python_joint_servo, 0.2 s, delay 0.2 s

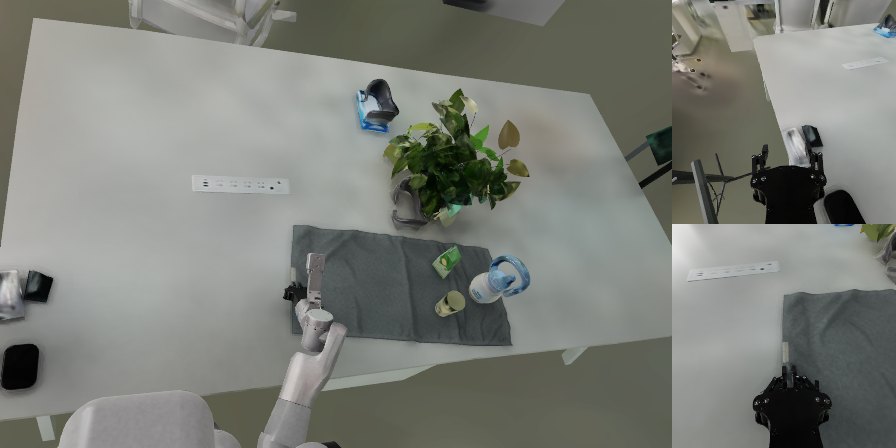R joints -1 -1 24 -103 -19 54 28, 455 -401 27, 69 -12 -71, -16 -99 1, 9. L joints 4 15 -24 -115 14 56 -53, 462 324 120, 77 -24 -60, -28 -96 2, 70. Camera 15 14 1236, 43 -39 -82, -19 -92 34
right.servo_j([-0.017, -0.012, 0.418, -1.793, -0.337, 0.949, 0.481])
right.gripper.move(0.009)
left.servo_j([0.074, 0.261, -0.418, -2.008, 0.246, 0.970, -0.930])
left.gripper.move(0.070)

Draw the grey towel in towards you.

right.servo_j([-0.040, -0.151, 0.256, -1.847, -0.296, 0.970, 0.245])
right.gripper.move(0.000)
